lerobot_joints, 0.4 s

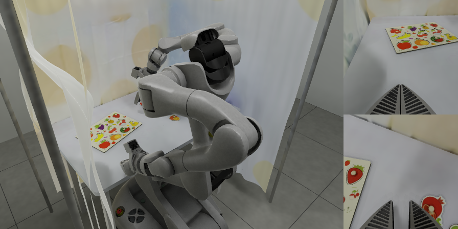R joints 16 -56 -100 -111 126 -41 -47, 411 -128 59, 38 15 -91, 37 -93 0, 28. L joints 172 -4 -9 -155 -3 0 -13, 44 238 61, 79 -8 -60, -10 -99 0, 0. Base. Camera -710 673 895, 59 -57 -56, -69 -72 0
{"right_j1.pos": 16.1, "right_j2.pos": -56.2, "right_j3.pos": -99.9, "right_j4.pos": -111.2, "right_j5.pos": 125.6, "right_j6.pos": -41.2, "right_j7.pos": -46.8, "right_grip.pos": 23, "left_j1.pos": 171.6, "left_j2.pos": -4.4, "left_j3.pos": -8.8, "left_j4.pos": -155.0, "left_j5.pos": -2.6, "left_j6.pos": -0.2, "left_j7.pos": -12.6, "left_grip.pos": 0, "forward.pos": 0.0, "left.pos": 0.0, "turn_left.pos": 0.0}

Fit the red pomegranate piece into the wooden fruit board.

{"right_j1.pos": 15.6, "right_j2.pos": -61.9, "right_j3.pos": -99.9, "right_j4.pos": -113.7, "right_j5.pos": 123.0, "right_j6.pos": -40.0, "right_j7.pos": -45.1, "right_grip.pos": 25, "left_j1.pos": 171.6, "left_j2.pos": -4.4, "left_j3.pos": -8.8, "left_j4.pos": -155.0, "left_j5.pos": -2.6, "left_j6.pos": -0.2, "left_j7.pos": -12.6, "left_grip.pos": 0, "forward.pos": -0.1, "left.pos": -0.1, "turn_left.pos": 0.0}
